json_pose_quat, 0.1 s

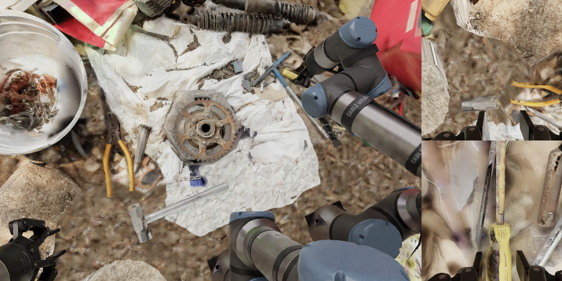R 513 -251 23, 0 0 -100, -75 66 0, 40. L 306 531 249, 0 -26 -96, 100 -8 2, 42. Camera 365 302 899, 5 -22 -98, -34 -92 19
{"right": {"position": [0.513, -0.251, 0.023], "rotation": [0.001, 0.411, -0.912, 0.000], "gripper": 0.040}, "left": {"position": [0.306, 0.531, 0.249], "rotation": [0.097, 0.731, 0.670, -0.091], "gripper": 0.042}}

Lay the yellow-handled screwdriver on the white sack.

{"right": {"position": [0.513, -0.252, 0.022], "rotation": [0.000, 0.410, -0.912, 0.000]}, "left": {"rotation": [0.098, 0.731, 0.669, -0.091]}}
